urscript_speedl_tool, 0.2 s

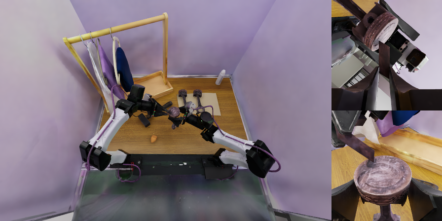R 44 733 388, -88 -6 47, 47 3 88, 71. L 0 669 365, 86 50 12, 34 -74 58, 16. Camera 976, 0 87 49, 100 0 0

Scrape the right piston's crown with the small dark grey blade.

speedl(in_tool([-0.002, -0.001, -0.002, -0.01, -0.01, 0.00]), a=5) # right
rq_move(165) # right
speedl(in_tool([-0.024, 0.048, -0.025, 0.01, 0.00, -0.01]), a=5) # left
rq_move(255) # left
